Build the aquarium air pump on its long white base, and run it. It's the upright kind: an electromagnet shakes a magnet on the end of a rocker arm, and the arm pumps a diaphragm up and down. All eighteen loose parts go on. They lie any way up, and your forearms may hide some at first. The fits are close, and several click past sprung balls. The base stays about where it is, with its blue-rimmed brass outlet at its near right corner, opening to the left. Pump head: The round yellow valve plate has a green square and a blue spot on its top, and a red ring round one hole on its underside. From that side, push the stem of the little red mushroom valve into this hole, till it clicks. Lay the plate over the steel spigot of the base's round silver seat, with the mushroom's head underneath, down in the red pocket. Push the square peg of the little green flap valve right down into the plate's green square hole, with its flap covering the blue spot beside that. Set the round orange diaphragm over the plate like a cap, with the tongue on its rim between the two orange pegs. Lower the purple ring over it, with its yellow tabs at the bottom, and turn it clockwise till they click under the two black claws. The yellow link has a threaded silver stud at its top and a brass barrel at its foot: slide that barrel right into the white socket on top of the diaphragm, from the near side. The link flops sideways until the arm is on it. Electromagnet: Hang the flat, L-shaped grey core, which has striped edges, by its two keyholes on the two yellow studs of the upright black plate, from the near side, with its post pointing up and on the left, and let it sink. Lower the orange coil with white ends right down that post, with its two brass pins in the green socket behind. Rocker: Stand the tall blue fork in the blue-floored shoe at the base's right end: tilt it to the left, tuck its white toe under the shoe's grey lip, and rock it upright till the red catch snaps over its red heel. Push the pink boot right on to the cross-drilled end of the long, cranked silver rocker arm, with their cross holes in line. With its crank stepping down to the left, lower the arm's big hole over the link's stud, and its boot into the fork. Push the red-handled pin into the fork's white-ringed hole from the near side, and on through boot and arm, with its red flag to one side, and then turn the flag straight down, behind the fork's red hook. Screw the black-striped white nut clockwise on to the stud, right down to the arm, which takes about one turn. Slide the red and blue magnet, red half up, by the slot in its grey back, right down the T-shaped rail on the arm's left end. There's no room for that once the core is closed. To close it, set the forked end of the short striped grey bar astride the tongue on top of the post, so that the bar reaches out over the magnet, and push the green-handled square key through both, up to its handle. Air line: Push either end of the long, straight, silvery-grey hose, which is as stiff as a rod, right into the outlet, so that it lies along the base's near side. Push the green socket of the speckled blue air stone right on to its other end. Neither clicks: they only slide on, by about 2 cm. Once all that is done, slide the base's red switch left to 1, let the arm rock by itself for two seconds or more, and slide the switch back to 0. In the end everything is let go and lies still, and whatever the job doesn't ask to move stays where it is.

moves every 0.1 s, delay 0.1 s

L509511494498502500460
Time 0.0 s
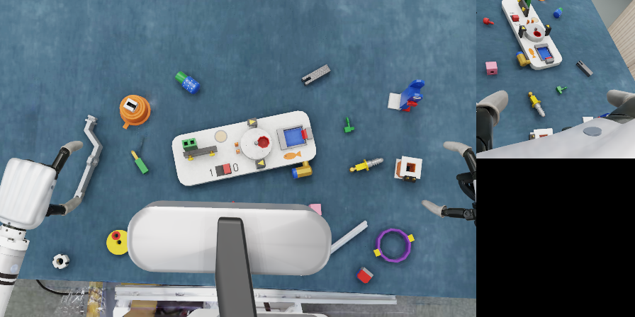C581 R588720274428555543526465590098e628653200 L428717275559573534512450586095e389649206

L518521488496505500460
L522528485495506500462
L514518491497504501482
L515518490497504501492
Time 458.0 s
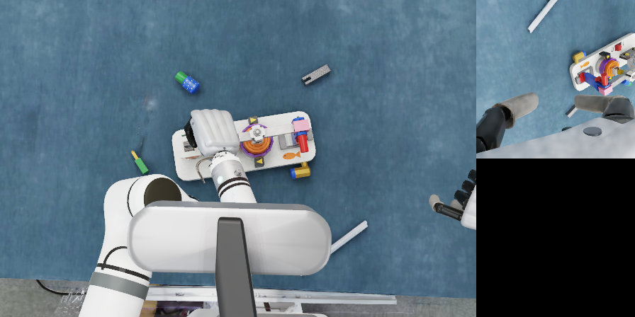C581 R586708262458590510411457515036e625672197 L486752297498600503482497598024e469667260

L500505497
L500505497
L500505497
L500505497
L500505496
L500505496
L500505496
L500505497
L500505497
L500505496
L500505496
L500501496
L500497497
L500494497
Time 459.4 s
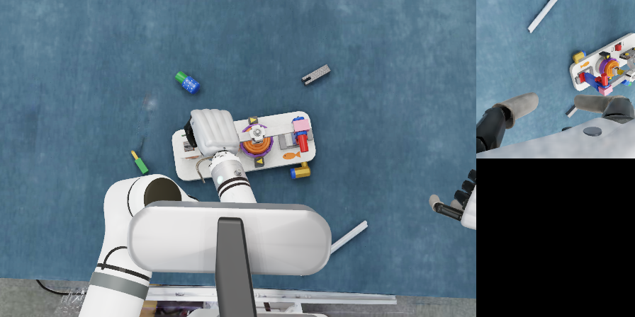C581 R586708262458590510411457515036e625672197 L486751296498600502482497598024e469667260

L500491499
L500493500
L499497501
hold
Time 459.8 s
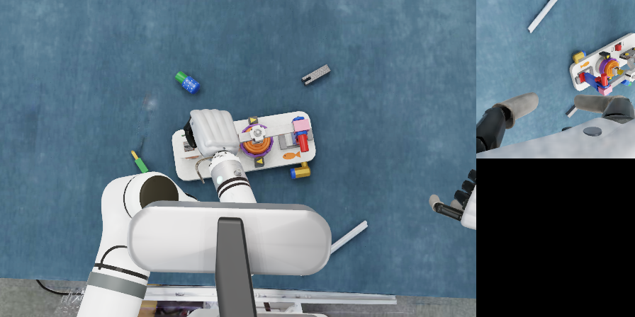C581 R586708262458590510411457515036e625672197 L486749296498600501482498598024e468665261

hold
L500500501
L501500501
L501502501
L501505500
L501507499
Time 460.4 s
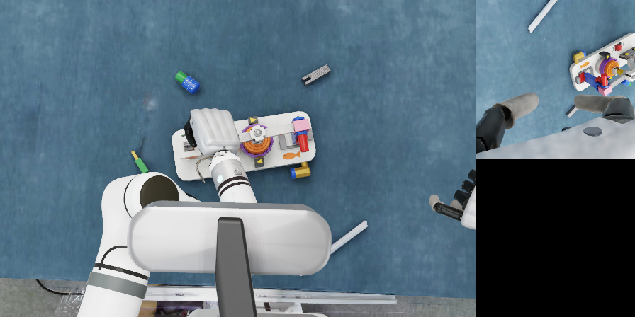C581 R586708262458590510411457515036e625672197 L487750296498600502482498598024e468665261

L499507500
L499507500
L500507500
L500505499
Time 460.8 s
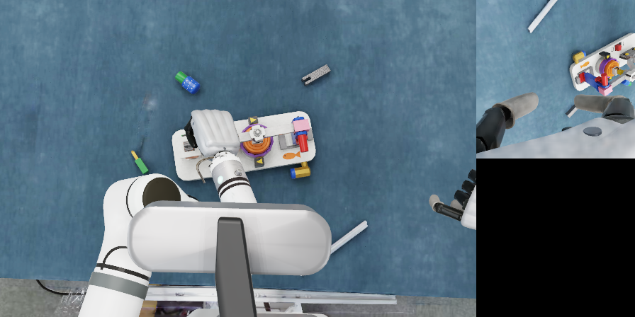C581 R586708262458590510411457515036e625672197 L487752296498600502482497598024e468667260

L500505498
L500505497
L500505497
L500505497
L500505497
L501505497
L501505497
L501505496
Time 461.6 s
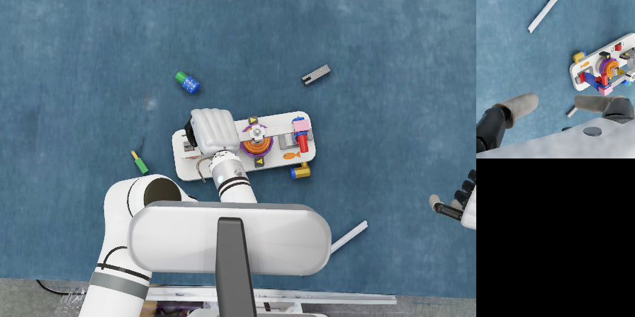C581 R586708262458590510411457515036e625672197 L486752297498600503482496598024e469667260

L501505496
L501505496
L501505496
L501505496
L501501496
L501497496
L501494497
L500491500
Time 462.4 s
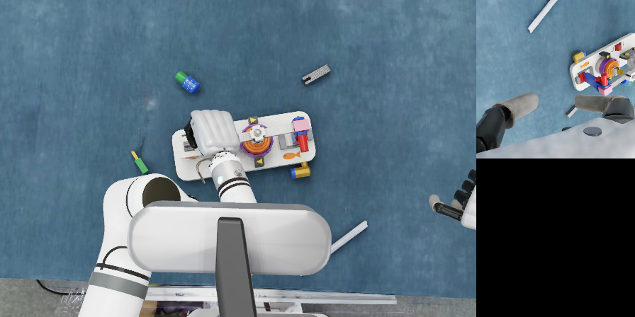C581 R586708262458590510411457515036e625672197 L487751296498600502482498598024e468667260

L500494501
L500497500
hold
hold
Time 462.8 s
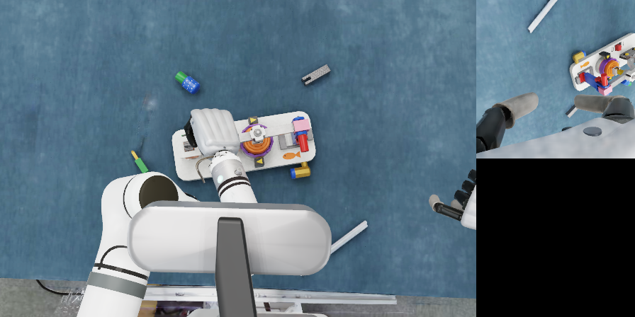C581 R586708262458590510411457515036e625672197 L487749296498600502482498598024e468665261

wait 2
L498500500
L497501499
L497503500
L498505500
L499507500
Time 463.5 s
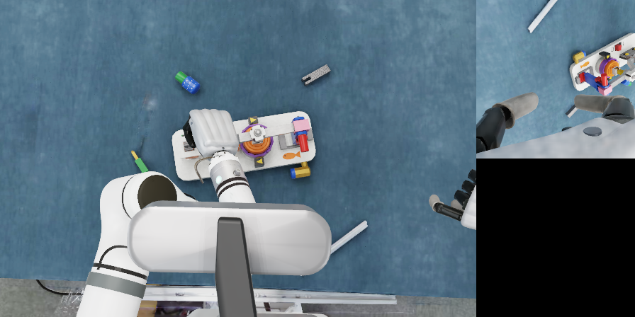C581 R586708262458590510411457515036e625672197 L486750296498600502483498598024e467665261

L500508500
L500507500
L500507500
L500505500
